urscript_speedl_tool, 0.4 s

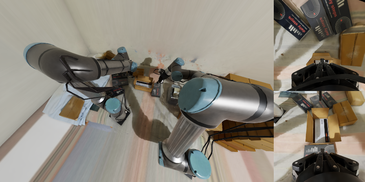R 234 638 594, -34 93 13, 24 -5 97, 0. L -53 611 658, 26 97 -2, 23 -4 97, 1. Camera 760, 0 80 60, 100 0 0

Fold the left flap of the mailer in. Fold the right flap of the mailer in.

speedl(in_tool([-0.002, 0.000, 0.048, 0.01, 0.02, -0.03]), a=5) # right
rq_move(255) # right
speedl(in_tool([0.023, -0.005, 0.054, -0.01, 0.00, -0.01]), a=5) # left
rq_move(254) # left
